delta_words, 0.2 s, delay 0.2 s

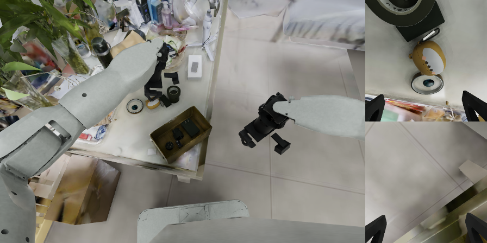R 271 639 256, 0 100 0, -82 1 -58, 89. L -132 627 459, -23 97 -3, 13 0 -99, 89. Base. Head -6 63. Camera 1158, 0 90 45, 100 -1 0

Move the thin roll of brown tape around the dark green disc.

R right 0 tipaway 0 open 1 L right 0 tipaway 0 open 1 B494480500
